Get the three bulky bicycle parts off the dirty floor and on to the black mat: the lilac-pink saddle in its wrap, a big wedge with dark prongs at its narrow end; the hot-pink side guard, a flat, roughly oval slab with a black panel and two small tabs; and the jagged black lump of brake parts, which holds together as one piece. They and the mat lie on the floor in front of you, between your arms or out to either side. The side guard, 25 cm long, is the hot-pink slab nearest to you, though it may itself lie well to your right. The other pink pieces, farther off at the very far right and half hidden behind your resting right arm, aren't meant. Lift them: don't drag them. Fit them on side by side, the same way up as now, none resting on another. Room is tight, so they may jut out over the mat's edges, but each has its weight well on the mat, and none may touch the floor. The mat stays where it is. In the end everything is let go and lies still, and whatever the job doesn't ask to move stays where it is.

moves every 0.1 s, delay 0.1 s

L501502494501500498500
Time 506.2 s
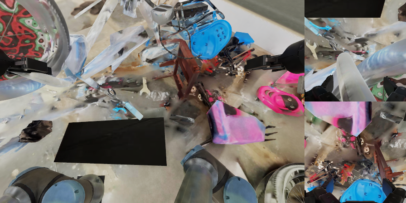C562 R587587326500587550400501500087 L404587322500587549400503496088

L502504489501500496500
L502505485502500495500
L502505485502500495500
L502505485502500495500
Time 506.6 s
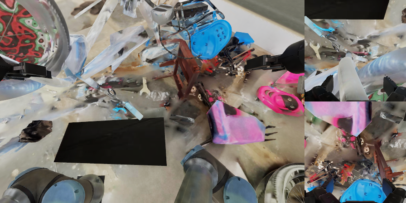C562 R587587326500587550400501500087 L405588317505586551400508497088

L502505485502500495500
L501505485502499495500
L501505485502499495500
L500507487501498495500
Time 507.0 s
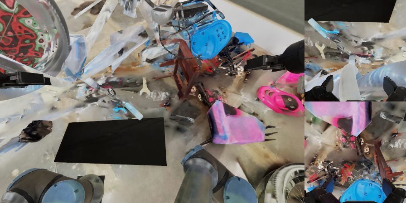C562 R587587326500587550400501500087 L406590312510584553401514496088

L499510489500497495500
L498512489500496495500
L498512489500496495500
L498512489500496495500
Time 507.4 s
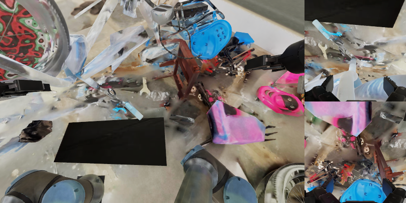C562 R587587326500587550400501500087 L405594308514583553402521492088

L498512490500496495500
L498512489500496495500
L497513491499495495500
L495514492498494495500
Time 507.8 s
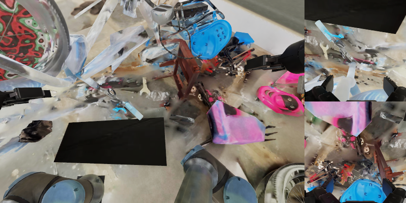C562 R587587326500587550400501500087 L405599304516583554404527487088

L495514494498494495500
L495514493498494495500
L495514494498494495500
L496512494498494496500
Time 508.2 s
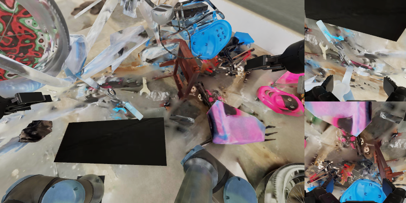C562 R587587326500587550400501500087 L403604301517583553408532479088

L495512495498494496500
L495513495498493496500
L493515496497493496500
L494515496497493496500
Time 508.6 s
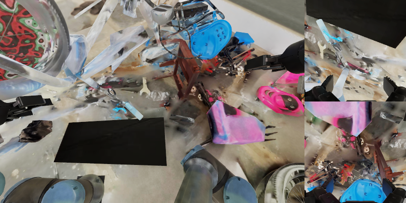C562 R587587326500587550400501500087 L401609300517584552411536471088

L494514496497493496500
L494514496497492495500
L493514496497492495500
L493514496496491495500
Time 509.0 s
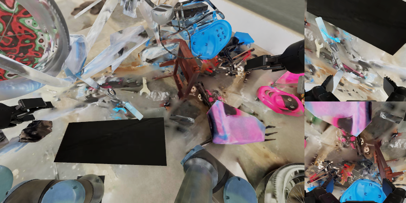C562 R587587326500587550400501500087 L399614298517585550417540461088

L493515496496492496500
L495512497497493496500
L493513497497493496500
L493512497496492496500
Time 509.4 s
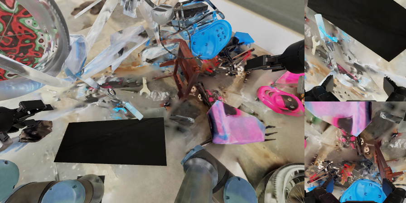C562 R587587326500587550400501500087 L397618297517586548422542453088

L492514496496491495500
L492514496496491495500
L495510498497494496500
L494510498497494497500
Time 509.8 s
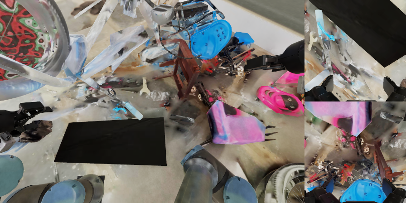C562 R587587326500587550400501500087 L394623296517587546431544442088

L494511497496493496500
L491514496496490495500
L492513497496491495500
L492513497496490495500
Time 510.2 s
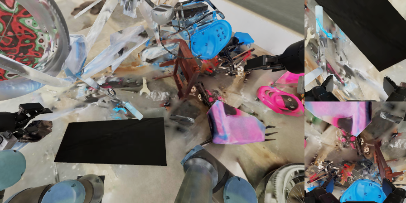C562 R587587326500587550400501500087 L391627295517588543440544434088

L491513497495490494500
L491514496495489494500
L492511497496492495500
L492511497496491495500
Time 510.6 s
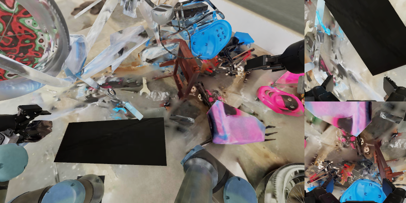C562 R587587326500587550400501500087 L388632293518590540452544424088

L491511497496490494500
L490512497495488494500
L493510497496492496500
L492510497496492495500
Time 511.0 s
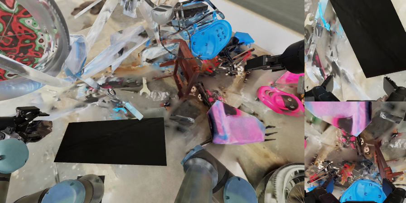C562 R587587326500587550400501500087 L385635292520590538463543418088

L491510497496491494500
L489512497495488493500
L492508498497492496500
L492508498497492495500
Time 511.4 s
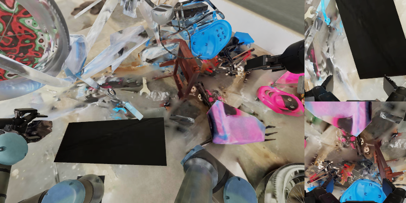C562 R587587326500587550400501500087 L382639291522591536478540411088

L491509498496491494500
L488511498495488492500
L487509498495488493500
L487509498495488492500
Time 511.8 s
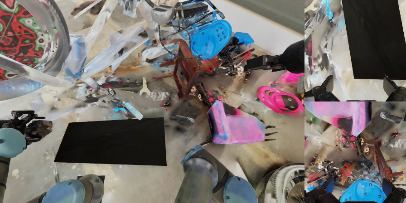C562 R587587326500587550400501500087 L378643290525591534492537407088

L487509498495488492500
L487509499496488492500
L486509499496488492500
L486508500496488492500
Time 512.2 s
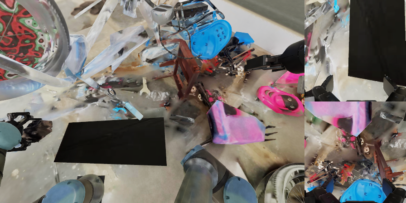C562 R587587326500587550400501500087 L373646290529590533510531405088

L490505500497492495500
L491505500498492495500
L489505500498492494500
L485507500497489492500
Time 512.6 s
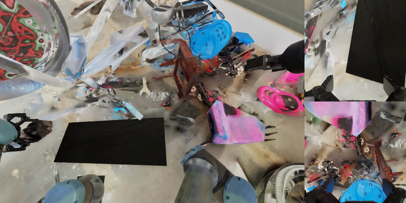C562 R587587326500587550400501500087 L370648290532589533521527406088

L489505500497492495500
L489505500497492495500
L488505501498492494500
L484506501498490492500
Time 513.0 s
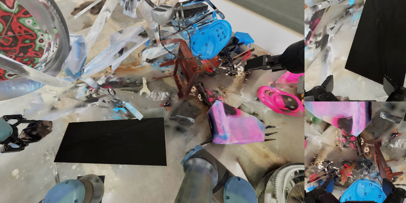C562 R587587326500587550400501500087 L365651290535587533535521409088

L487506500498491493500
L486505501498492494500
L486505501498492494500
L484505501498492494500
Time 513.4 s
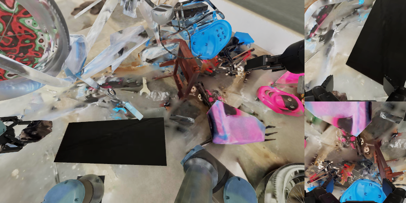C562 R587587326500587550400501500087 L360653290539585535546515413088

L485506500498492494500
L490504500499494495500
L489504501499494495500
L488504501499494495500
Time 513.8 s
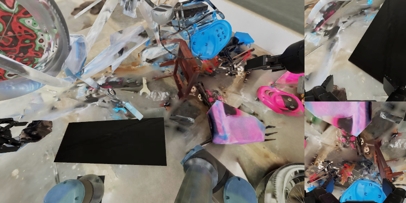C562 R587587326500587550400501500087 L356654290542583537554510417088

L484506501499493494500
L485506500499493494500
L486505501499493495500
L486505500499493495500
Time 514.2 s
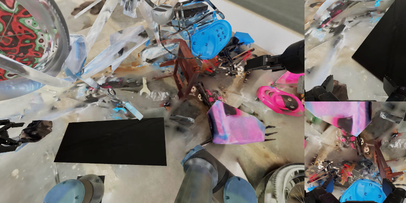C562 R587587326500587550400501500087 L350657290544580540562505422088

L485505501500493495500
L484506500500493495500
L484506501500494495500
L484506500500494495500
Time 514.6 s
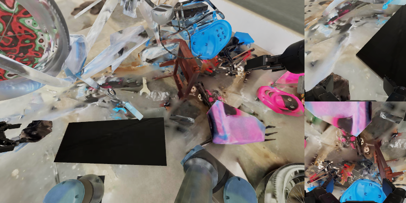C562 R587587326500587550400501500087 L345659290546578543568500427088

L487504500500495495500
L488504500500495496500
L486505500500495496500
L484506500500494496500
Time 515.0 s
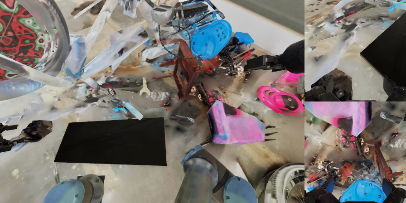C562 R587587326500587550400501500087 L341660291547575546572497431087

L484506499500494495500
L485506500500494495500
L484506500500495495500
L488505500500496497500
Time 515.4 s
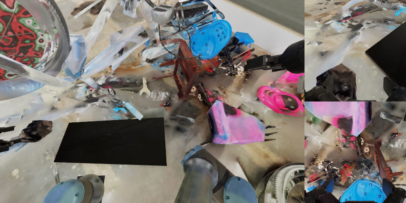C562 R587587326500587550400501500087 L335663290548572550577492437087

L488505499501496497500
L488505499501496497500
L485506498501495496500
L485506499500495496500
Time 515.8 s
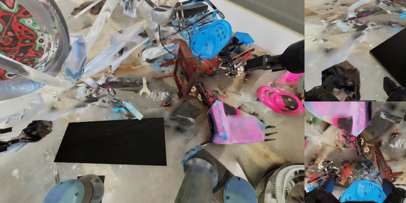C562 R587587326500587550400501500087 L330665290548570553580489441087

L484507498500495495500
L484507499501495496500
L485506498501495496500
L490504499501496498500
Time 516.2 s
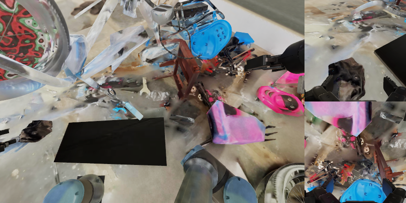C562 R587587326500587550400501500087 L325667290549567557583486446087

L490504499500497497500
L491505499501497498500
L489506498501497497500
L490504498501497498500
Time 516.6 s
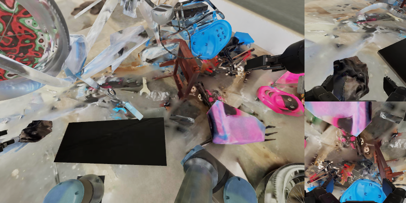C562 R587587326500587550400501500087 L322668289548565559584484449087

L491504499500498498500
L492504499500498498500
L493504499500498498500
L493503498501498498500
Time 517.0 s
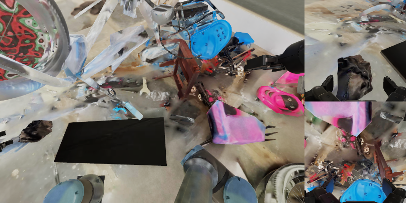C562 R587587326500587550400501500087 L319670289548563561585481451087

L494502499
L494502499501498499500
L495502499
L495502499
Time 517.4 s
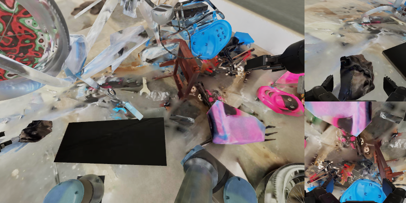C562 R587587326500587550400501500087 L317671288548562562586481453087

L496503499500499499500
L497502499
L497502499
L497501500500499499500
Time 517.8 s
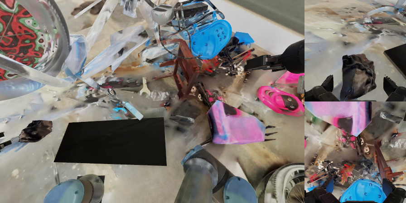C562 R587587326500587550400501500087 L316671288548562563586480454087

L496502500
L497501500
L497501499500499499500
L497501499
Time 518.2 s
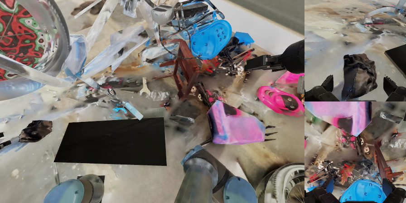C562 R587587326500587550400501500087 L315672288548561563586479454087

L497502499
L497502499500499499500
L497501499
L497501500
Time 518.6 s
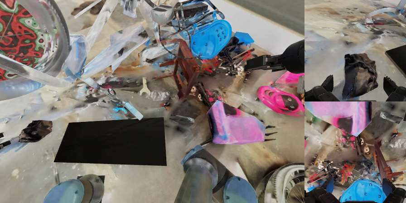C562 R587587326500587550400501500087 L314672288548560564587478455087

L497501500501499500500
L498501500
hold
hold
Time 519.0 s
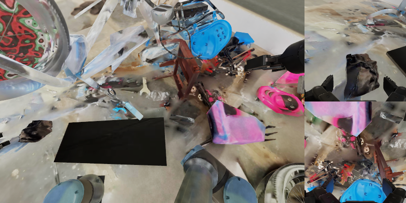C562 R587587326500587550400501500087 L313672288547560565587479456087

hold
L505504502501499499500
L509507505502499498500
L512508507504499497500
L511507508504499498500
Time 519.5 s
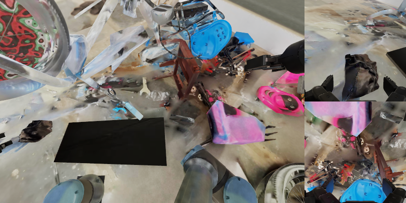C562 R587587326500587550400501500087 L315674289548558566587478456087

L510506507504499498500
L509506506503499499500
L508505505502500498500
L508505505502500499500
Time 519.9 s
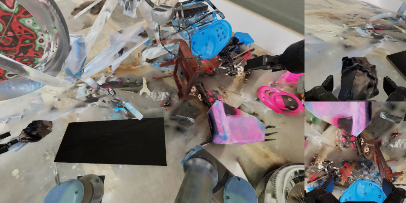C562 R587587326500587550400501500087 L319677291548554569587478456087

L507504505502500499500
L505503504
L504503504502500499500
L503503504502499499500
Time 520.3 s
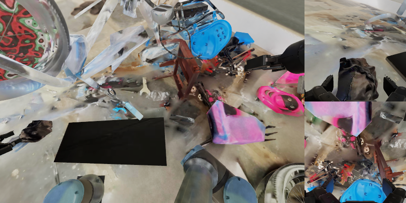C562 R587587326500587550400501500087 L321678293549552570587478456087

L503504505503499499500
L503503504
L503503504502500499500
L503503503
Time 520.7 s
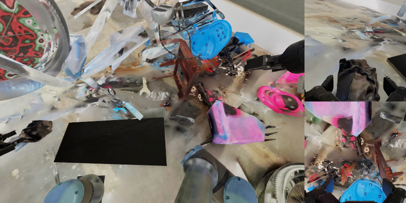C562 R587587326500587550400501500087 L322679294548549572587478456087

L502503504502500499500
L502502503
L502501503
L502501502501500499500
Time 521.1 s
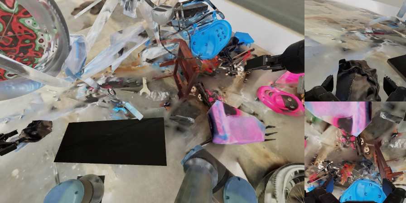C562 R587587326500587550400501500087 L323680295549548573587478456087

L501502503
L501502502
L501501502501500500500
L501501502
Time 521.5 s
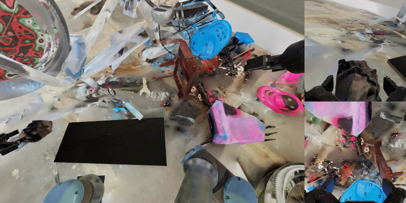C562 R587587326500587550400501500087 L323681295549547574587478456087

L502501503502499499500
L502502503
L502502503
L501502502
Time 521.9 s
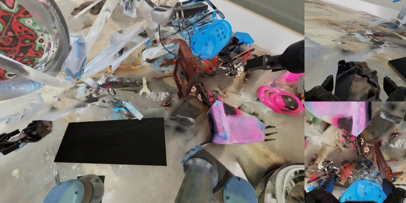C562 R587587326500587550400501500087 L324681296549545575587478457087

L501501502
hold
hold
hold
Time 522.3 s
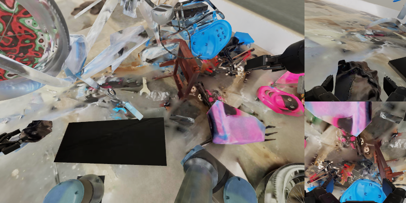C562 R587587326500587550400501500087 L324681297549545575587478457087

hold
L501501501501500500500
L501502501
L501502502
L500502502
L501502502501501500500
L501502501
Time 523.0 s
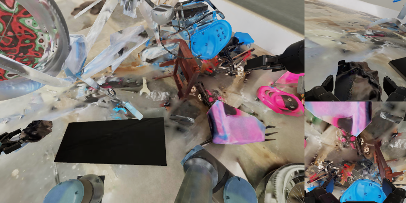C562 R587587326500587550400501500087 L324682297549544575587478456087

L501502502
L500501502
L500502502
L500502501
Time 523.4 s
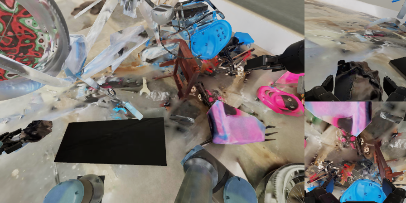C562 R587587326500587550400501500087 L324683298549544575587479455087

L500502501
L501501501
L501502501
L501502501
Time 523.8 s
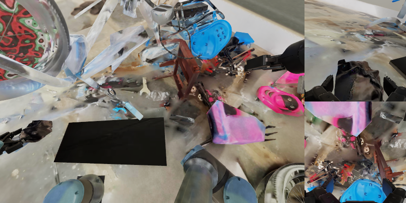C562 R587587326500587550400501500087 L325684298549544575587478455087

L501503501
L501502501
L501503500
L500502500
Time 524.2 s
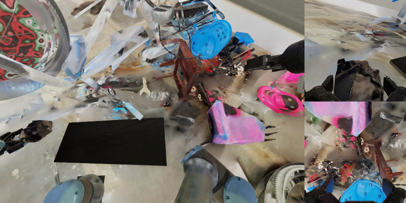C562 R587587326500587550400501500087 L325685299549544575587478455087

L501503500
L501502501
L501502501
L500501500500500500460
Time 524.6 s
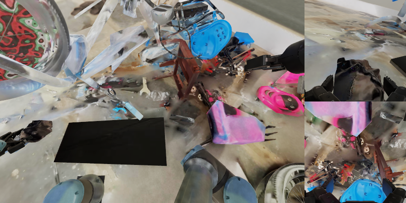C562 R587587326500587550400501500087 L325685299549544575587479455088

L500501500500500500460
L500500500500500500460
L500500500500500500460
L500500500500500500460
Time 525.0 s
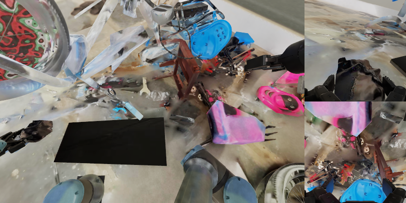C562 R587587326500587550400501500087 L325686299549544575587479455084

L500500500500500500460
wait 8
L500498500498500501490
L500496501497500502490
L501492503492501504490
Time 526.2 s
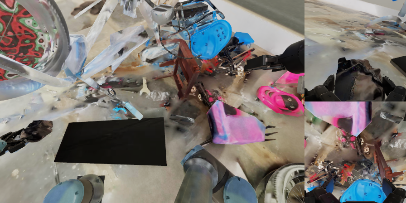C562 R587587326500587550400501500087 L325685299549546574587478456084

L502488504490500505490
L503485506486500507490
L503483507485500508490
L504482510482500509490
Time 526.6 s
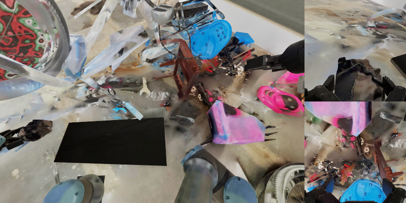C562 R587587326500587550400501500087 L326681301545560566588478459084

L504481511481500509490
L505480512481500509490
L504478512483500509490
L505473505487498507490
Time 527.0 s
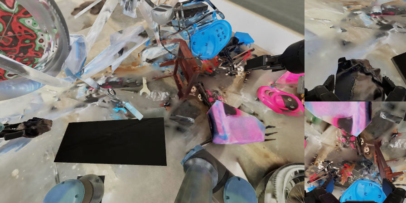C562 R587587326500587550400501500087 L328675305538579548591479464084

L506470496491496505490
L506476490495496502490
L505486490498497501490
L504494491
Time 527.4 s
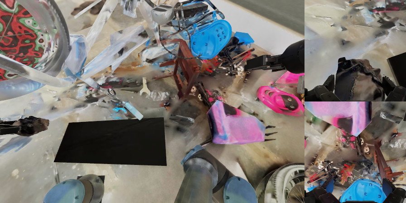C562 R587587326500587550400501500087 L331667303533584543593479470084

L503494492501498500490
L502494493
L502495493500498500490
L502495493
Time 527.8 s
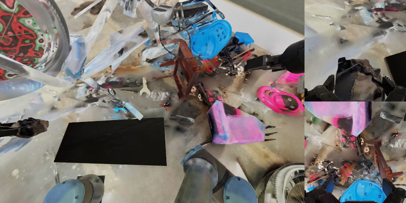C562 R587587326500587550400501500087 L332665300532584544593479471084

L502496494500498500490
L502496495
L501496495
L501496496500499501490
